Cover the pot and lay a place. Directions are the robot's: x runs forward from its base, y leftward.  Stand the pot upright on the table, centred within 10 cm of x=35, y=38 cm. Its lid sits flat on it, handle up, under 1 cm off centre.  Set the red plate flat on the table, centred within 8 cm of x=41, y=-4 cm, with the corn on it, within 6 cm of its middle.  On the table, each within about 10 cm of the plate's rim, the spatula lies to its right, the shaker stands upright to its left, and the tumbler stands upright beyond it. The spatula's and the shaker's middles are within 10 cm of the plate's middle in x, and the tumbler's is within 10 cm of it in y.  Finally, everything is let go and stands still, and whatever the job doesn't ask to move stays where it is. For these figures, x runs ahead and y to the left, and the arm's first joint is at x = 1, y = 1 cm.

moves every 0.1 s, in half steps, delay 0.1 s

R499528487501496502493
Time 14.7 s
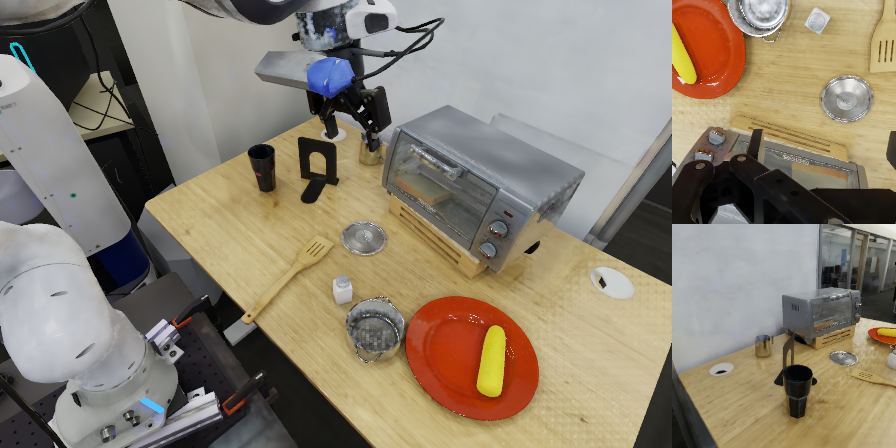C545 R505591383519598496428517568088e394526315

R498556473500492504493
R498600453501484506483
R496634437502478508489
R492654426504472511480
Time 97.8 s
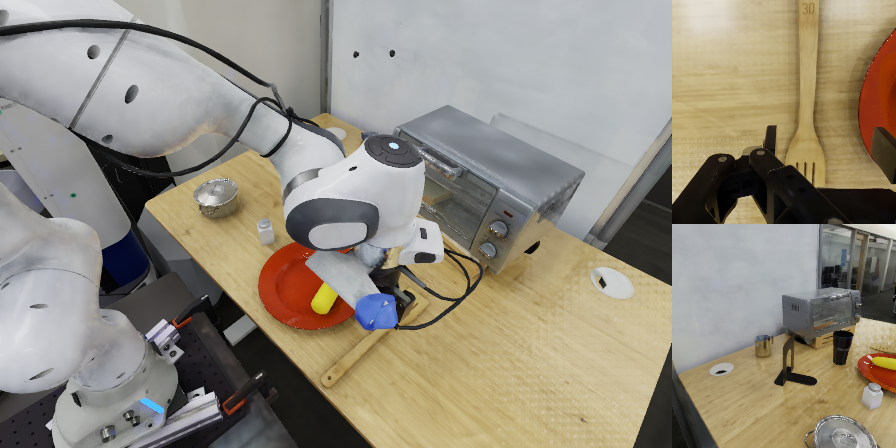C545 R514651341499600500435500576070e412527323

R504504500
R504504500
R505504501
R505502501
R505500501
R505500501
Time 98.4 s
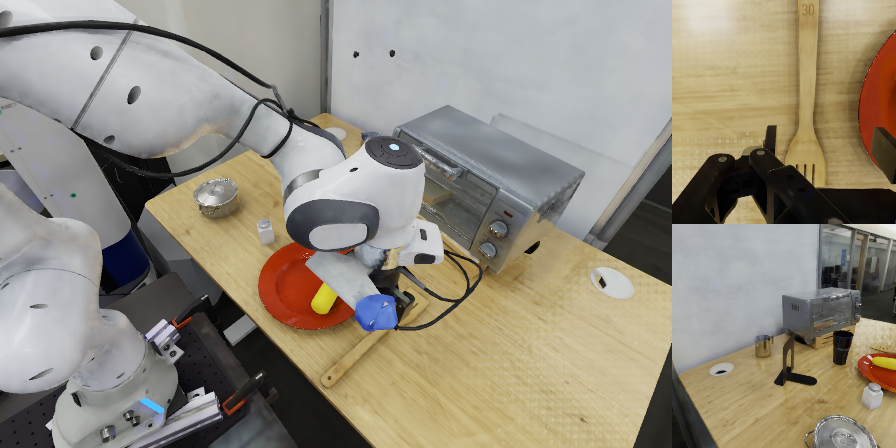C545 R513651341499600500435499576070e412527323

R507498500
R505498501
R505498501
hold
hold
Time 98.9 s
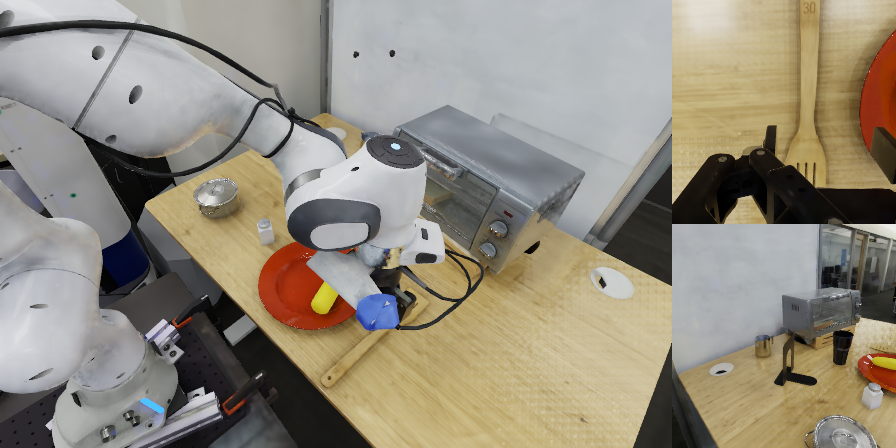C545 R514651341499600500435500576070e412527323

hold
hold
hold
hold
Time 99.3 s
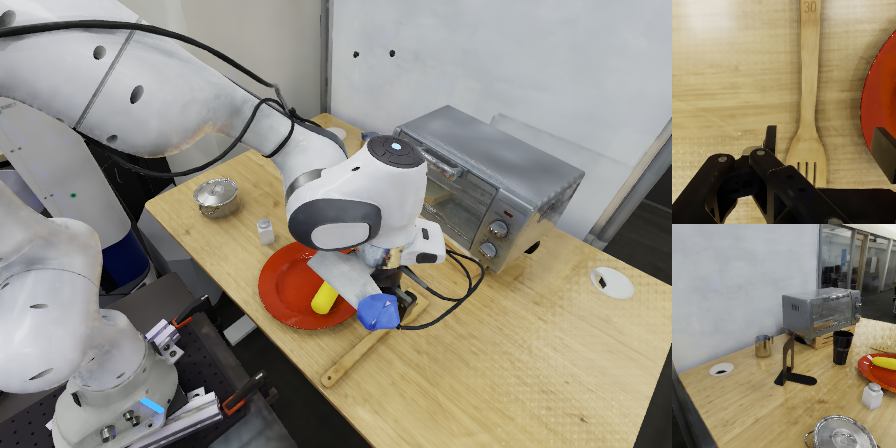C545 R514651341499600500435500576070e412527323

hold
hold
hold
hold
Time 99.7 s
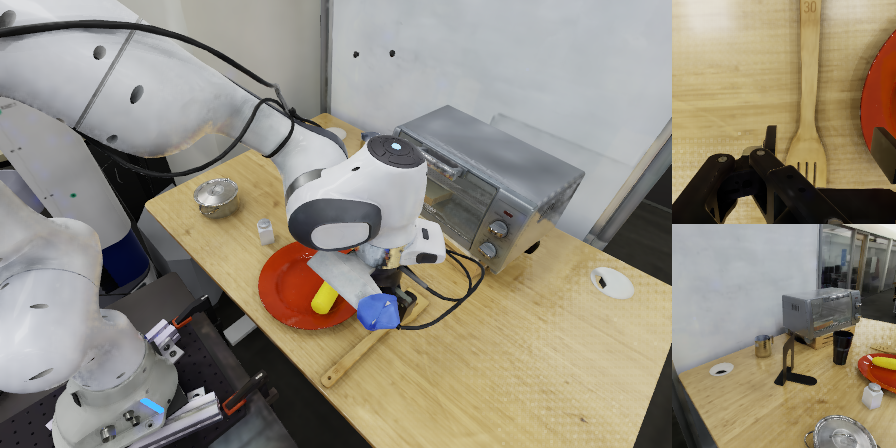C545 R514651341499600500435500576070e412527323

hold
hold
hold
hold
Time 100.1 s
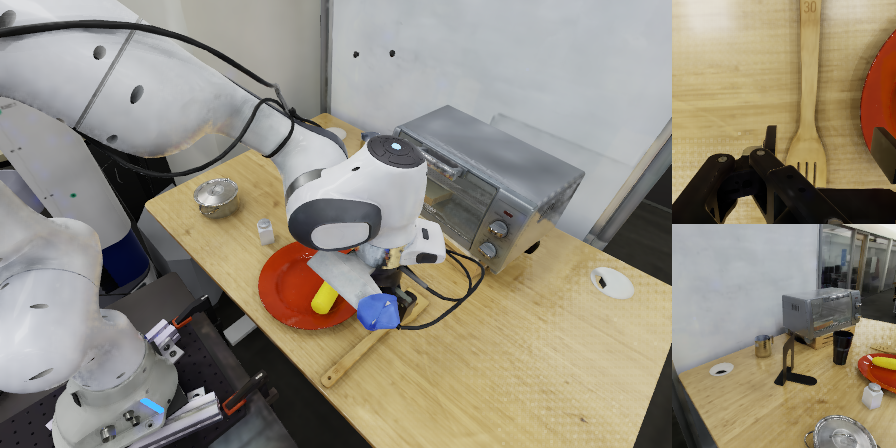C545 R514651341499600500435500576070e412527323

done
